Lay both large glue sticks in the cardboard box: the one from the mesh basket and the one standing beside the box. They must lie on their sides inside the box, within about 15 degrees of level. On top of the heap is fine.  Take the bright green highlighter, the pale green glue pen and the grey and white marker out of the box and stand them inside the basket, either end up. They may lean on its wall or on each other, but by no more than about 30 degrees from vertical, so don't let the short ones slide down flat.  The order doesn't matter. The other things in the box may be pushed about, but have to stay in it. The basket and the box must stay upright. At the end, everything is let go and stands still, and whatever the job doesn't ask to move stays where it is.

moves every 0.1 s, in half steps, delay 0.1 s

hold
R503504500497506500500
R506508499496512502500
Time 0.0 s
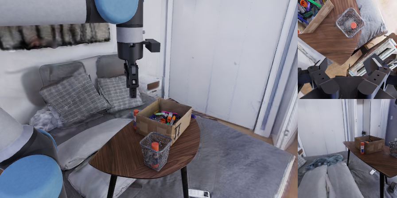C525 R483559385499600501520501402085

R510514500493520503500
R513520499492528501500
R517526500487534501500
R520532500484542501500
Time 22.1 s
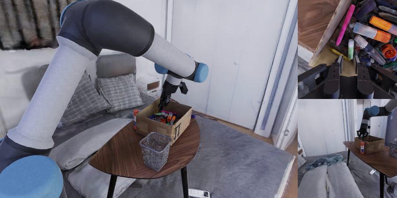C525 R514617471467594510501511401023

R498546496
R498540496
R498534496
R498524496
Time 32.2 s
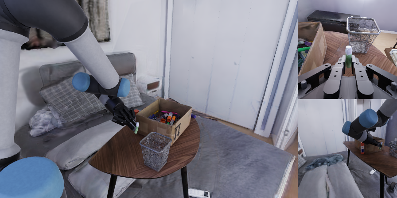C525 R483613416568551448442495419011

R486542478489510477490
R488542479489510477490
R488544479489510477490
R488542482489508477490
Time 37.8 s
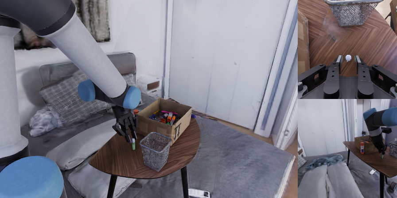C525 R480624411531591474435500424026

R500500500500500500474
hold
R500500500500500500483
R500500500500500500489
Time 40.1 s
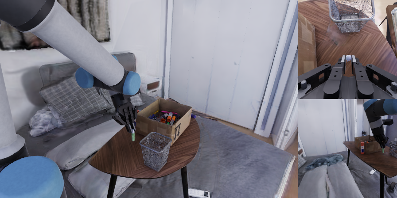C525 R480611410531591473435500424011

R500446503
R500446503
R502448504
R502460504
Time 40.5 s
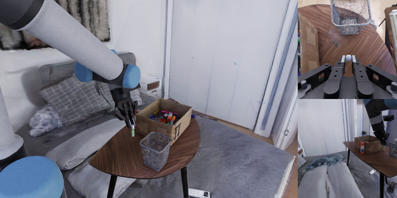C525 R480605410531591473435500424011

R500472503
R500482503
R502488501
R502492501
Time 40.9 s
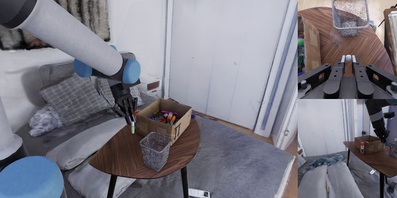C525 R480602410531591473435500424011

R500494503
R500496503
R500498503
R502498501
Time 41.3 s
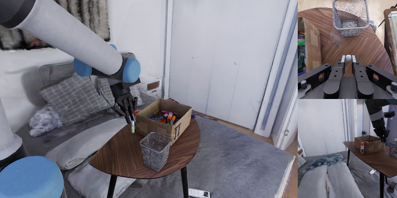C525 R480601411531591474435500424011

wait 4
R505498496500504500490
R515492486506520502490
R533480472513544502490
R550466454520572502490
R565454436527600504490
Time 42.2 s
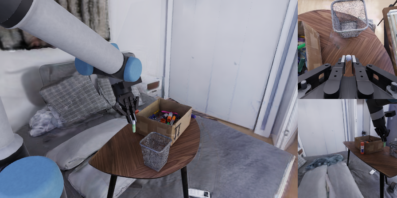C525 R482600409529592474430501429011

R576440421533622506490
R580430409535640506490
R578424401535650506490
R572420399535654506490
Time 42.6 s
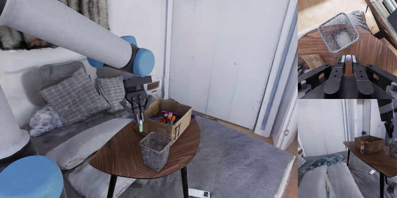C525 R490593401515596475405506469011

R563420402531648505490
R551426411527636507490
R541436426523616506490
R527452445517588504490
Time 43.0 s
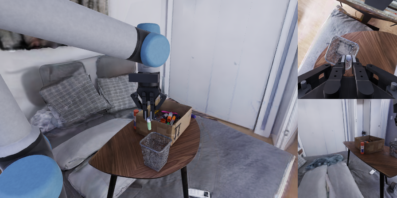C525 R498584389500599484405504530011

R517468466510558503490
R510482480506534502490
R505490489503518502490
R503496495502508501490
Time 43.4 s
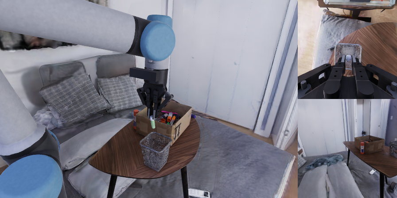C525 R501579384494599490417501556011

hold
hold
hold
hold
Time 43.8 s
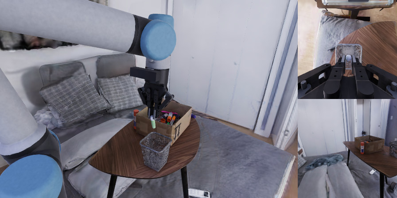C525 R501579383494599491418500558011

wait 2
R500512500
R500524500
R500536500
R497546500
R497552500
R497554500
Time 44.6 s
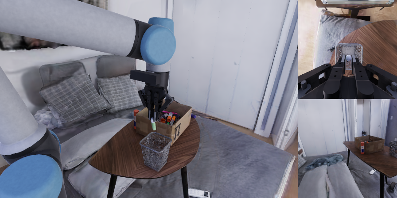C525 R501582383494599491419500558011

R497556500
R497552500
R497552500
R497552500
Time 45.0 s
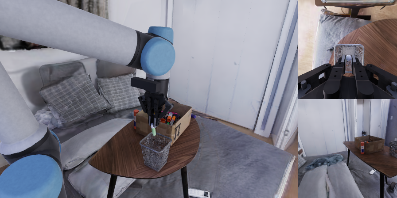C525 R502587384494599491419500558011

R496554499
R496554499
R496556499
R496556499
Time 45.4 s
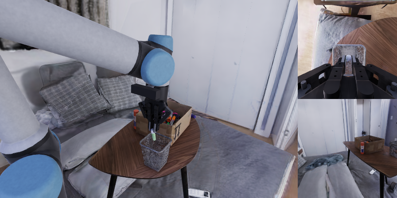C525 R502593384494599491419500558011

R496556499
R496552499
R496552499
R496552499
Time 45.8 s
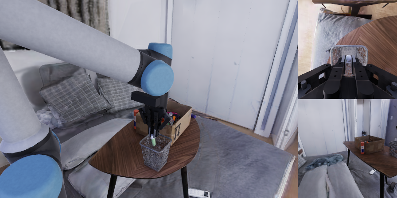C525 R502599384494599491419500558011

R496554499
R496554499
R496556499
R496556499
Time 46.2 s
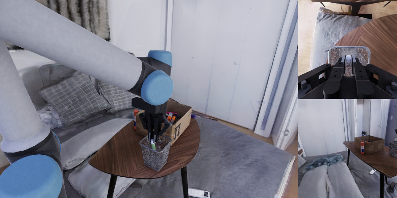C525 R502604384494599491419500558011

R496556499
R496552499
R496552499
R496552499
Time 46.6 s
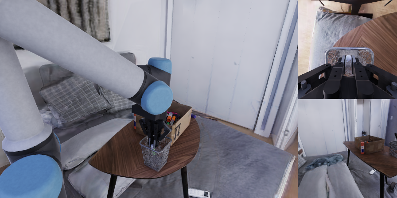C525 R502610384494599491419500558011

R496552499
R496544499
R496536499
R494528498
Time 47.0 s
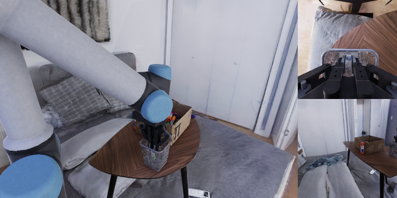C525 R502616384494599491419500558011

R494520498
R494514498
R494510498
R496508499
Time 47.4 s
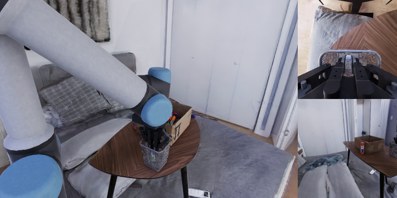C525 R502618384494599491419500558011

R496506499499500502514
R496504499500500500505
R497502500500500500505
R497500500500500500505
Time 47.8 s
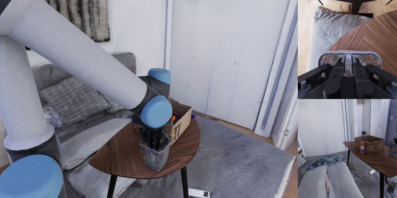C525 R501619383494599491419500558012

hold
hold
hold
hold
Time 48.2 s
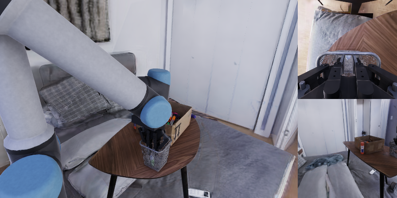C525 R501619383494599491419500558016

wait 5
R504488501
R503476502
R503464502
R503456502
R503452502
R503452502
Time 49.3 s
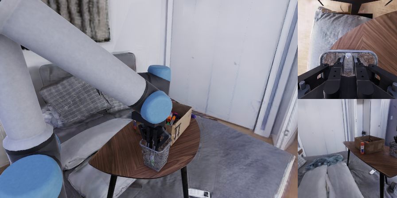C525 R501615384494599491419500558016

R502456501
R502458501
R502460501500500500506
R502462501500500500506
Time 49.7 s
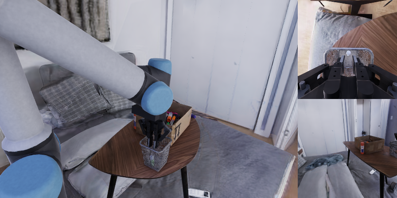C525 R501610384494599491419500558016

R500470500500500500506
R500480500500500500506
R500488500
R500494500
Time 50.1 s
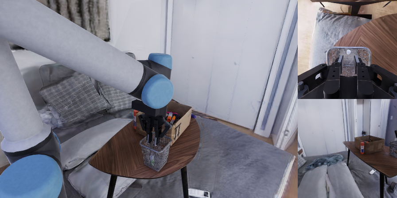C525 R501606384494599491419500558022

hold
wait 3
R503498502
R510496510498498503500
R520490520493498507500
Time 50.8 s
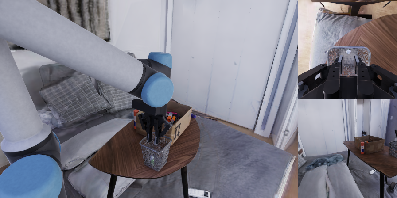C525 R502605384494599491419500558022

R533484533487496511500
R547478548481494516500
R558474564476492520500
R565474578471490523500
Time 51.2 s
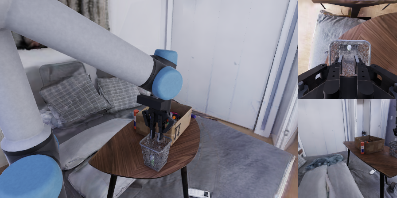C525 R505603387490599487418499557022

R570474592467488526500
R572478606461486526500
R571484617457484529500
R565492625453482528500
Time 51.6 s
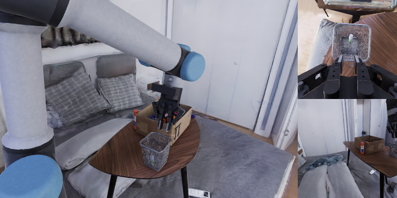C525 R513600398481595474415498553022

R559500631451482527500
R549510634450480526500
R538518633449478523500
R526526629450478521500
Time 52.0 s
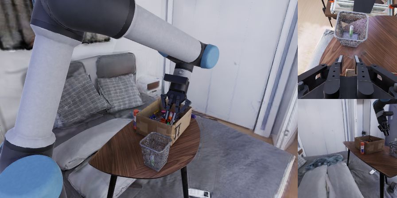C525 R521598413474585454412498547022

R513532623452476519500
R503536613456478517500
R497540601458478514500
R489540588462480512500
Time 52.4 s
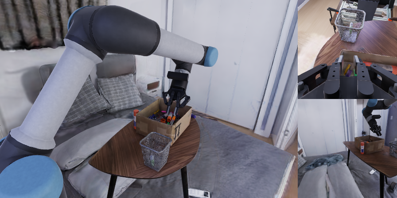C525 R523601428472572436408499539022

R488538572467482511500
R486534557473484507500
R488528541481488506500
R493520524488492503500
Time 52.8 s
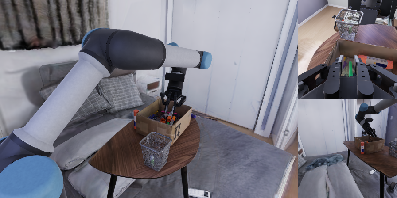C525 R522605438474561425405500532022

R495514514492496501500
R498510506
R499508502
R500508500
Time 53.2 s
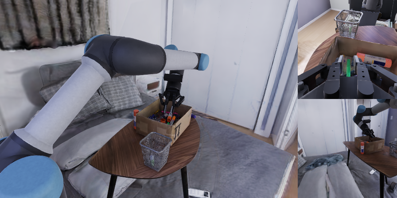C525 R521606440476558422405500530022

R500508500
R500506500
hold
hold
